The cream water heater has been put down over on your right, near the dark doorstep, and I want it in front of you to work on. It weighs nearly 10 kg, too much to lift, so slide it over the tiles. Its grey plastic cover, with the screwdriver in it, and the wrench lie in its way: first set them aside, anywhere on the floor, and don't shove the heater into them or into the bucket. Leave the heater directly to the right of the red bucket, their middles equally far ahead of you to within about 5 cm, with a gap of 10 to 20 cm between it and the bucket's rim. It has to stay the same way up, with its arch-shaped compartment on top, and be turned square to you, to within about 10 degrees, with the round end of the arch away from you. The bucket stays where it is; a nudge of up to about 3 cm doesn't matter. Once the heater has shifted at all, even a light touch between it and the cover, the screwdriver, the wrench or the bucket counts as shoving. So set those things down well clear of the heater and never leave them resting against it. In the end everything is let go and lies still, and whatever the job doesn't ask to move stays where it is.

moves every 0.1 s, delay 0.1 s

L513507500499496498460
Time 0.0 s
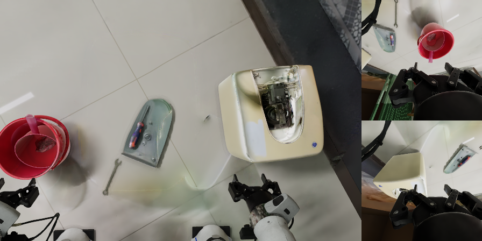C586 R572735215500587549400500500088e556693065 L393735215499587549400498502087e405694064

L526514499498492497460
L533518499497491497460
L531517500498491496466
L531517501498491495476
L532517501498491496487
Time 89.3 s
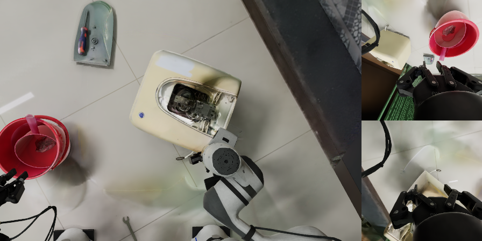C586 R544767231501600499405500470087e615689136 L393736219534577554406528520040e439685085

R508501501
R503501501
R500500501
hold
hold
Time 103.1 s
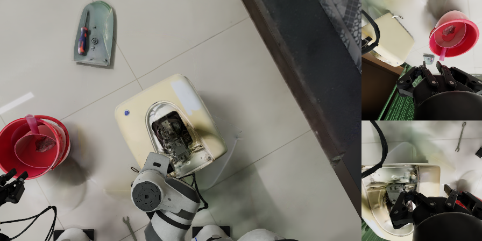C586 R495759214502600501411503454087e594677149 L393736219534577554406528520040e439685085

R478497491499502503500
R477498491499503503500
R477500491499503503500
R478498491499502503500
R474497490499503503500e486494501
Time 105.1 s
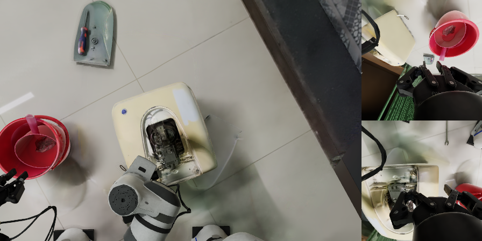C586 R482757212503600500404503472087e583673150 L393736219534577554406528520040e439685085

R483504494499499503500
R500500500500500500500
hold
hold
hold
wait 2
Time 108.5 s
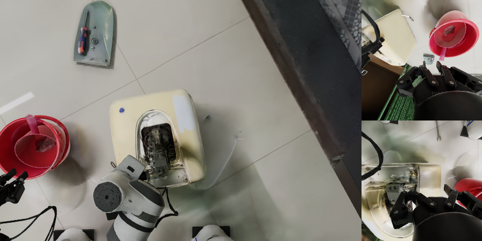C586 R473760212503600500401503484087e570669148 L393736219534577554406528520040e439685085

R473500499500503504500
R465501498500504505500e476497499
R469502499501503502500
R473499499502502504500e484498498
R471499499501503505500
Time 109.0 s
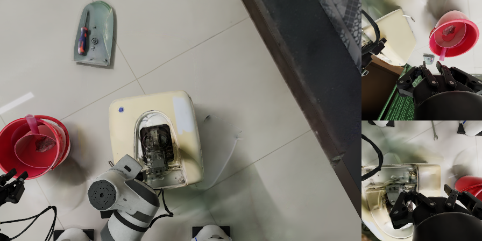C586 R470760213504600499401504490087e565669147 L393736219534577554406528520040e439685085

R470496499501503504500e482498498
R469495500502503504500
R472496499502502504500
R481498500500502504500
R487501500
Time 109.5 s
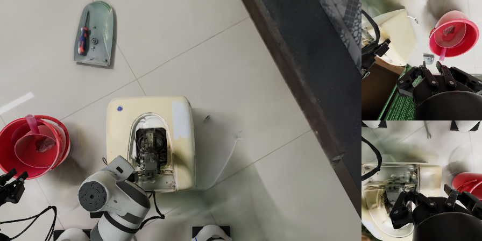C586 R463760213502600499400502496087e559668146 L393736219534577554406528520040e439685085

R484500500501501502500
R481498501502502503500
R481496501502501503500
R480495501501501504500
R481492501501502504500
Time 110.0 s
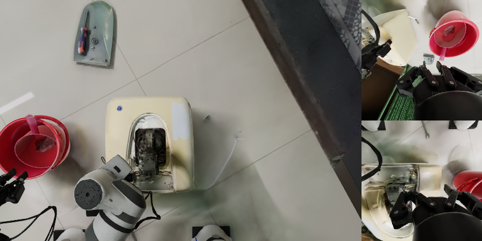C586 R462760213503600499400503499087e555668145 L393736219534577554406528520040e439685085

R482494501501501503500
R484495500502500503500
R486497499501500503500
R487498499501500504500
R488500499501499504500
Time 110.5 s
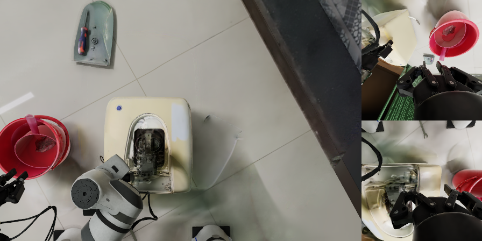C586 R460760214503600499400503501087e553668144 L393736219534577554406528520040e439685085

R500500500500500500500
hold
hold
hold
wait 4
R503497502
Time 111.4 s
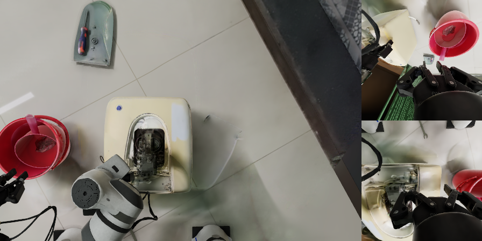C586 R460760214503600499400503502087e553668144 L393736219534577554406528520040e439685085

R507495503
R507480501
R504465499
R504456497
R506459496
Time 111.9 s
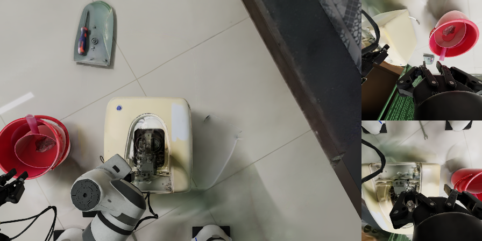C586 R462750215502600499400502501087e558668146 L393736219534577554406528520040e439685085

R513464494
R518465491
R514480493
R505494497
R499504500
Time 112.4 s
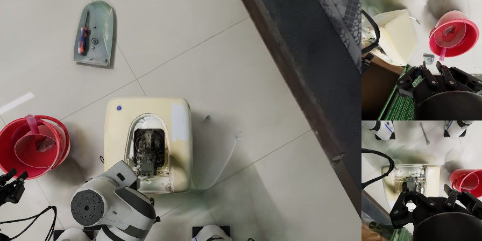C586 R467734212503600499400503502087e567669148 L393736219534577554406528520040e439685085

hold
hold
hold
hold
hold
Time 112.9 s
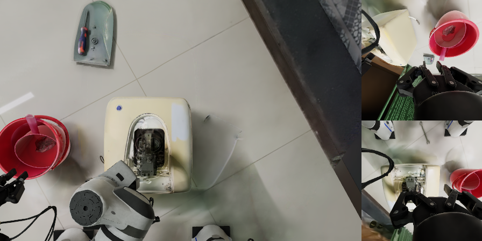C586 R467735212503600499400503502087e566669148 L393736219534577554406528520040e439685085

hold
hold
hold
hold
hold
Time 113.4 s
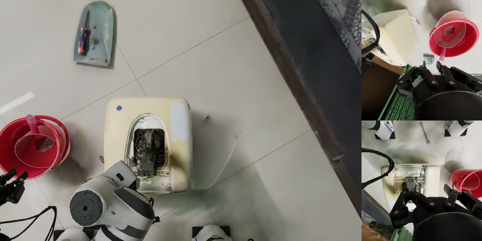C586 R467735212503600499400503502087e566669148 L393736219534577554406528520040e439685085

hold
hold
hold
hold
hold
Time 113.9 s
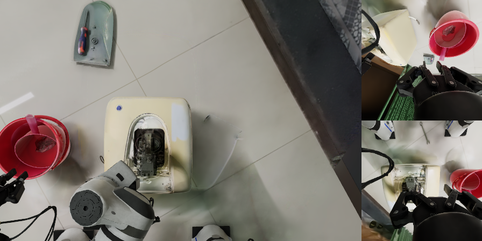C586 R467735212503600499400503502087e566669148 L393736219534577554406528520040e439685085

done
